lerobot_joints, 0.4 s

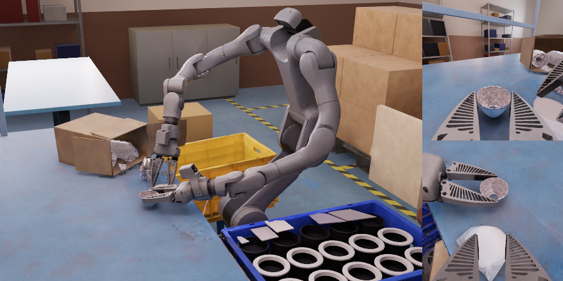R joints -11 -35 -77 -95 68 -57 -4, 550 31 32, 29 40 -87, 82 -57 1, 58. L joints 72 30 16 -81 -23 -4 -25, 619 133 42, 79 -56 -26, -58 -82 1, 71. Camera 968 1747 857, -32 -88 -34, -94 34 0
{"right_j1.pos": -11.3, "right_j2.pos": -35.4, "right_j3.pos": -76.5, "right_j4.pos": -95.3, "right_j5.pos": 68.1, "right_j6.pos": -57.0, "right_j7.pos": -4.5, "right_grip.pos": 48, "left_j1.pos": 72.4, "left_j2.pos": 30.0, "left_j3.pos": 15.8, "left_j4.pos": -81.0, "left_j5.pos": -23.2, "left_j6.pos": -4.3, "left_j7.pos": -24.6, "left_grip.pos": 59}

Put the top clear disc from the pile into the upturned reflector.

{"right_j1.pos": -11.2, "right_j2.pos": -35.4, "right_j3.pos": -76.4, "right_j4.pos": -95.5, "right_j5.pos": 68.2, "right_j6.pos": -57.1, "right_j7.pos": -4.6, "right_grip.pos": 39, "left_j1.pos": 72.4, "left_j2.pos": 30.1, "left_j3.pos": 15.8, "left_j4.pos": -81.0, "left_j5.pos": -23.2, "left_j6.pos": -4.3, "left_j7.pos": -24.6, "left_grip.pos": 55}
